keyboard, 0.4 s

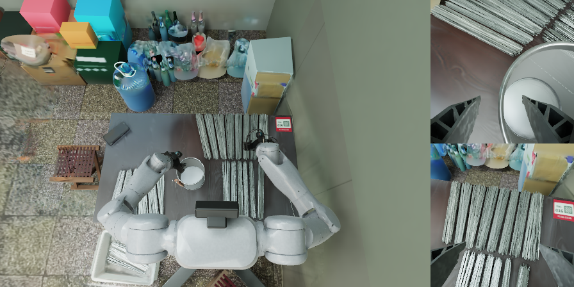R 208 1206 470, -8 82 57, 99 0 14, 82. L -174 1382 418, 37 87 34, 69 0 -73, 47. Camera 1540, 1 93 36, 100 -1 0

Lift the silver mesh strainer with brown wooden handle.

L> d8 f18 w7 x20
